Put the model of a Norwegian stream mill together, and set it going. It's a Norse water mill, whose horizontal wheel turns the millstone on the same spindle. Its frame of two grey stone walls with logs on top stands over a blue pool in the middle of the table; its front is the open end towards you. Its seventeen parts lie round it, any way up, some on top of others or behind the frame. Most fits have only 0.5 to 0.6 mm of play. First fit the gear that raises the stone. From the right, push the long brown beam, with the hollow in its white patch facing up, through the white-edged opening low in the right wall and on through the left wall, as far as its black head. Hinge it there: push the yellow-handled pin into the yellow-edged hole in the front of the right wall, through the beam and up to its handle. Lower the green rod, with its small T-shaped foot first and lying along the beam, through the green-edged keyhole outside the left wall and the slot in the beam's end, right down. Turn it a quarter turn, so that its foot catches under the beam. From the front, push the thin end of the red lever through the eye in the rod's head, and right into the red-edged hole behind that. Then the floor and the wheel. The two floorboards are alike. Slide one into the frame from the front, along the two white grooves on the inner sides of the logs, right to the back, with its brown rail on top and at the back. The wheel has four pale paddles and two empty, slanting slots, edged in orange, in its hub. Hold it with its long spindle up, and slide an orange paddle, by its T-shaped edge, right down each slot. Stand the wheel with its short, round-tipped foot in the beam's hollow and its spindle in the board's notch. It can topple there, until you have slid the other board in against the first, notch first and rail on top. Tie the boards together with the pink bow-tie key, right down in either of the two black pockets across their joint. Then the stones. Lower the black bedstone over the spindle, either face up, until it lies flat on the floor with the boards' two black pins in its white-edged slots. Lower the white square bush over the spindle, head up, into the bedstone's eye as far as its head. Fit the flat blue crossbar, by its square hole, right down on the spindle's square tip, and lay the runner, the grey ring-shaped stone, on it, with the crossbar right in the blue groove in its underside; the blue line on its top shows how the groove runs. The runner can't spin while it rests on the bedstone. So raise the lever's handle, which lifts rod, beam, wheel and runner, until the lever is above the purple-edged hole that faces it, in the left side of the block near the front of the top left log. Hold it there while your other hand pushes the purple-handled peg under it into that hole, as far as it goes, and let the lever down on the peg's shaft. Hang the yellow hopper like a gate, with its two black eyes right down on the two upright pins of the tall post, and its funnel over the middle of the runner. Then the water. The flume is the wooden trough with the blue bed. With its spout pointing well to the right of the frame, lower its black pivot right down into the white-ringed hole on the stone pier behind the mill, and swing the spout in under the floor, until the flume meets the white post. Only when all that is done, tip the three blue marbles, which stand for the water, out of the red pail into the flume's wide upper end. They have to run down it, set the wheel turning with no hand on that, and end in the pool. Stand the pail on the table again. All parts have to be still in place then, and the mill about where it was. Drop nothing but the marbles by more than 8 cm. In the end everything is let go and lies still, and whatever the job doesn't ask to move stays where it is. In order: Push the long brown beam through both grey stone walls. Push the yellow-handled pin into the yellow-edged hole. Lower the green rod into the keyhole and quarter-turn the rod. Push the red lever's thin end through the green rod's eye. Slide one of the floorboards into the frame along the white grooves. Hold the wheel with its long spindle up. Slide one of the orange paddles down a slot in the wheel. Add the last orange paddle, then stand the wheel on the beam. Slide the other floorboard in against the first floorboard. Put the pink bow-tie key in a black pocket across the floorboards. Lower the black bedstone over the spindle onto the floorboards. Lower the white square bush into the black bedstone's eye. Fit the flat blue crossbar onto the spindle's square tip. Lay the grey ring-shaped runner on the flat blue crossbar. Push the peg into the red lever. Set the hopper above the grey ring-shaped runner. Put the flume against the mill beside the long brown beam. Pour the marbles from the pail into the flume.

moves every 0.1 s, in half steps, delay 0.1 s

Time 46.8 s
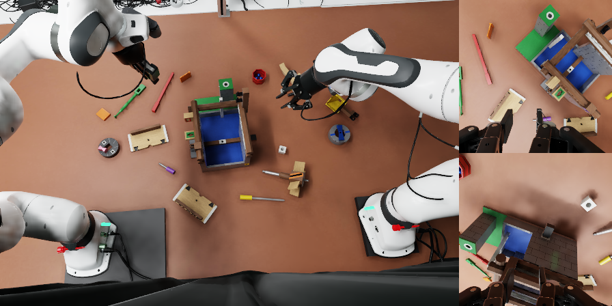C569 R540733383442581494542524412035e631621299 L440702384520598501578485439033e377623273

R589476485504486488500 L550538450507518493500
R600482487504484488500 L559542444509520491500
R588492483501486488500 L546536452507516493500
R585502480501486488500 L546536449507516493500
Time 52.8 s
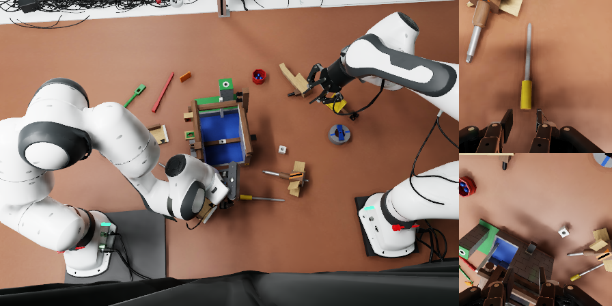C569 R561727383451587493555525420035e637622287 L504782314547588497494500400033e410642320

hold
L505502503
L508506506
L514516505
L515526503e526518501
L516532502e530522502
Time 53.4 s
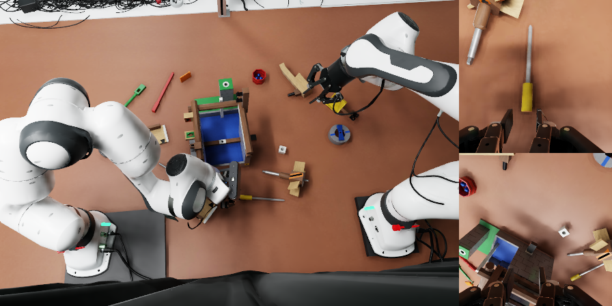C569 R561727383451587493555525420035e637622287 L505782315548588497494500400033e411643321

L514534500
L511528498
L512524496
L513520499
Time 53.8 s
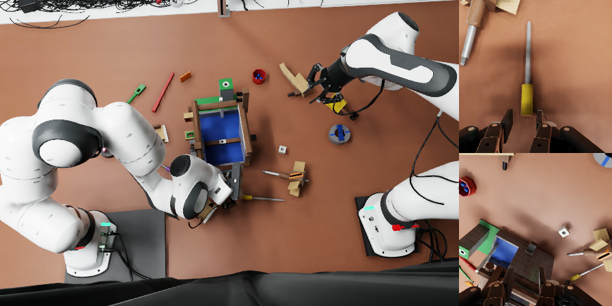C569 R561727383451587493555525420035e637622287 L506786315547588496492500400033e414646322

L511516498
L510516500
L510516500
L507514500
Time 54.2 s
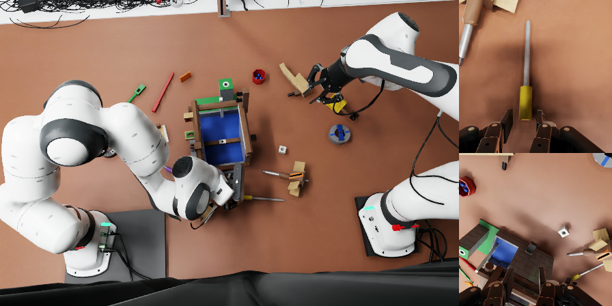C569 R561727383451587493555525420035e637622287 L508788315547588496492500400033e415648324

L506510502
L504508501
L503504502
L502504501
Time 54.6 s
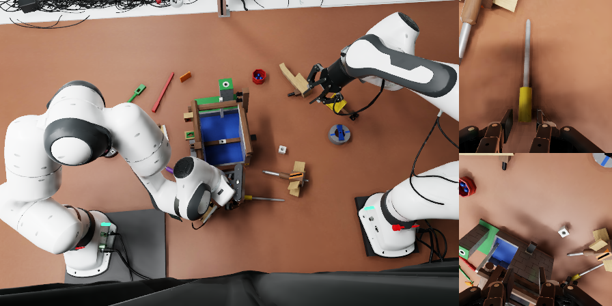C569 R561727383451587493555525420035e637622287 L508789315548588496493500400033e416649324

hold
hold
hold
hold
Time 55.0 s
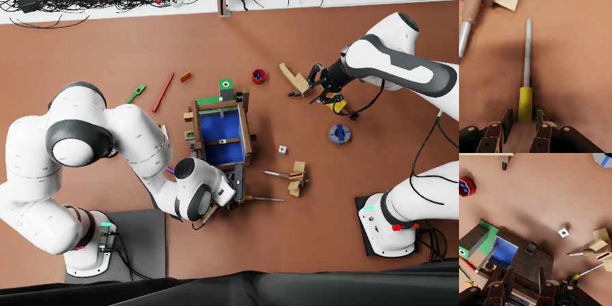C569 R561727383451587493555525420035e637622287 L508790315547588497494500400033e417650324

hold
hold
hold
hold
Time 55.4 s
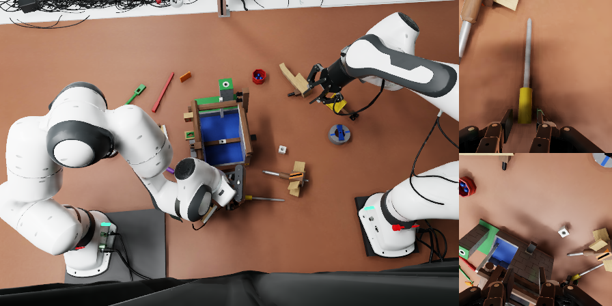C569 R561727383451587493555525420035e637622287 L509790315547588497494500400033e418650323

hold
L500498500
L500500500
hold
Le502494490
L500500500500502503466e502494490
L497500500500502503466
L497498498499502502470
L501496496499502502479
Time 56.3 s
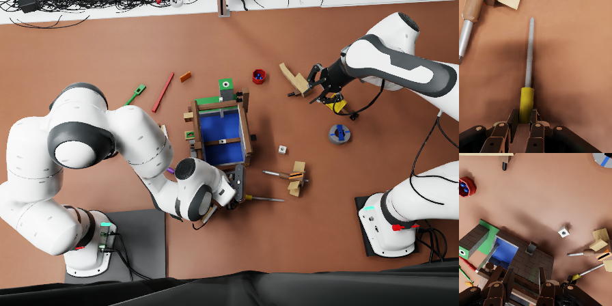C569 R561727383451587493555525420035e637622287 L509790315547588498494501400019e418650323

L501498496499502502484e499494494
L500498497499502502484
L501498496497502500484
hold
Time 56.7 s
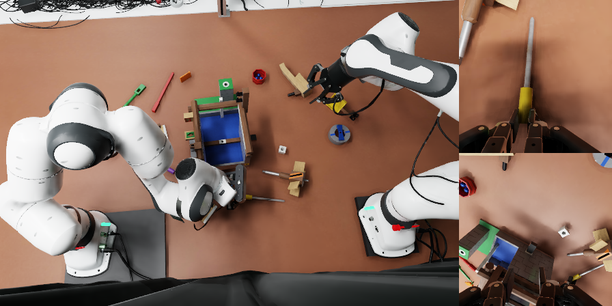C569 R561727383451587493555525420035e637622287 L509790315547588498494501400016e418649322

hold
hold
hold
hold
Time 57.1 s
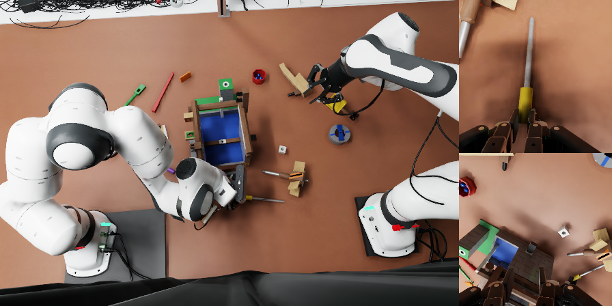C569 R561727383451587493555525420035e637622287 L509790315546589497493500400016e418649322

hold
hold
hold
hold
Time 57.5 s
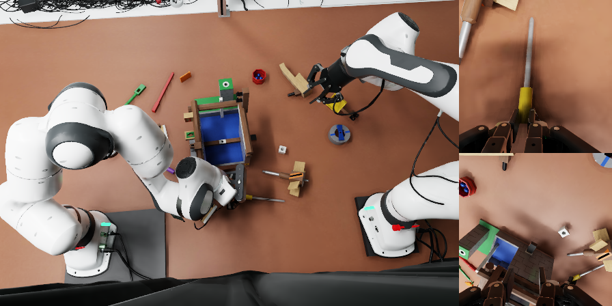C569 R561727383451587493555525420035e637622287 L509790315547588497494500400016e418649322

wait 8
L498484499
L498464499
L494444498500492503490
L487428501499482504490
L473426496500470510490
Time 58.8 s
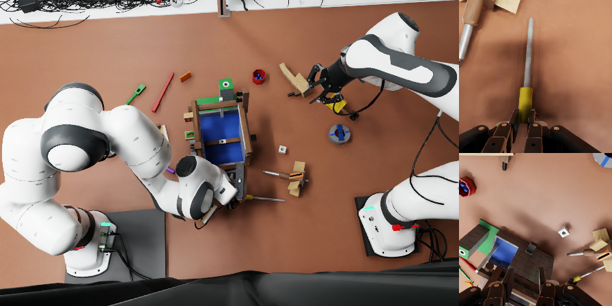C569 R561727383451587493555525420035e637622287 L509787315546589496496498400016e417646318

L466436493502466511490
L469438488501466508490e473430334
L468442483499462504490e465444353
L470448484498466503490
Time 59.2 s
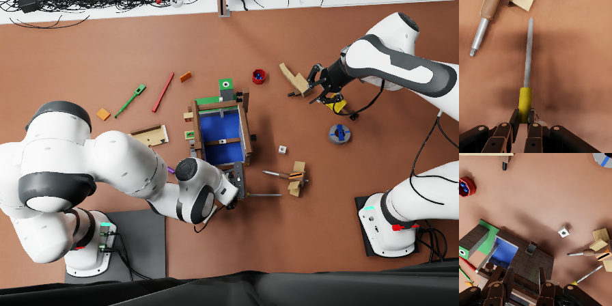C569 R561727383451587493555525420035e637622287 L505782314541591502509498400016e416637299

L464460485498466503490
L465470487497470505490
L462476485497470505490
L464478482497470505490
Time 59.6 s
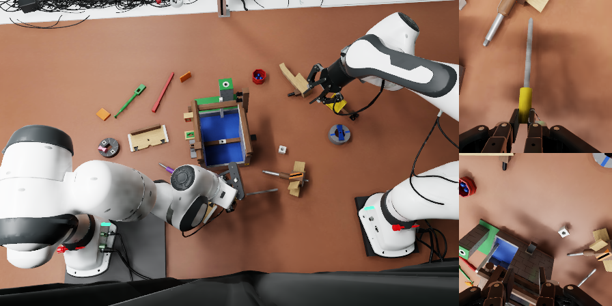C569 R561727383451587493555525420035e637622287 L502777312538592508524498403016e412633283

L465480477498470503490
L468480475498470503490
L468480463498464503490
L466480454499456504490
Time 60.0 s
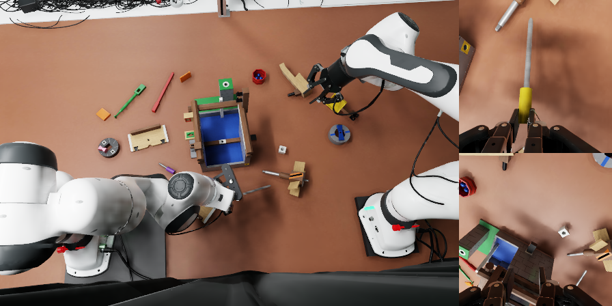C569 R561727383451587493555525420035e637622287 L497775310533594512538499408016e408631274

L475482446502448504490e451500399
L483486441505442503490e456494447
L503490443509438501490e474498464
L515494447510432502490e488504465
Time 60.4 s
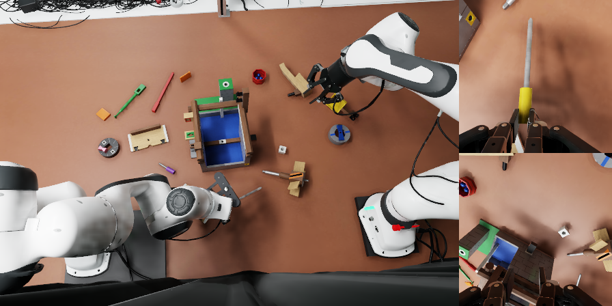C569 R561727383451587493555525420035e637622287 L492774301526595515555498416016e402630265

L530498450512426501490
L548502453513424499490
L571500462518426495490
L586504472522434496490e552554419
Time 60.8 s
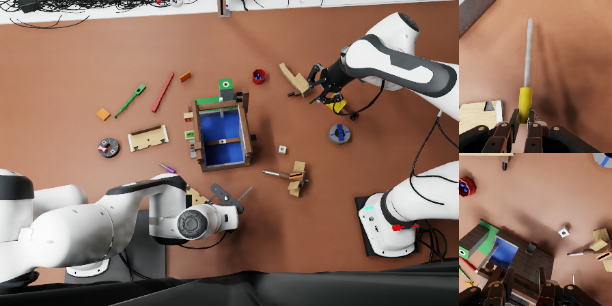C569 R561727383451587493555525420035e637622287 L492776294516596522578501437016e402631261

L590508487523440495490e564560430
L591510503522442493490
L592508516520444492490
L591510520522446493490
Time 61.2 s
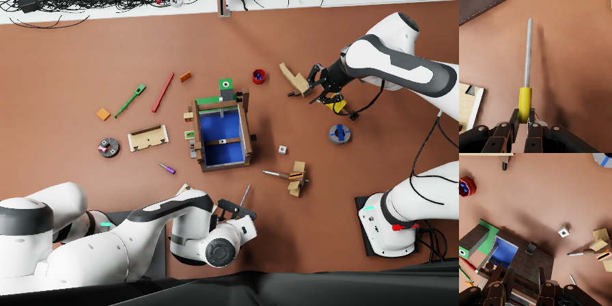C569 R561727383451587493555525420035e637622287 L501778290507594533593505465016e409638251

L591514520521446491490e574578454
L591518520524446490490e577584461
L585522528524448490490
L579520537524452490490
